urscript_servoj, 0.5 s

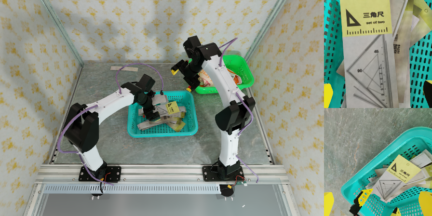R joints 22 119 131 -83 -11 68, 406 -100 226, 21 30 -93, -65 -67 -36, 93. L joints -31 103 78 -44 17 38, 310 32 104, 11 -44 -89, -97 -25 0, 93. Camera -112 3 855, 50 -1 -87, 0 -100 0
servoj([0.3885, 2.0836, 2.2936, -1.4540, -0.1919, 1.1828]) # right
rq_move(0) # right
servoj([-0.5387, 1.7962, 1.3633, -0.7696, 0.3023, 0.6629]) # left
rq_move(0) # left

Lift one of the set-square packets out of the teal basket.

servoj([-0.5416, 1.8222, 1.2677, -0.6086, 0.2521, 0.6396]) # left
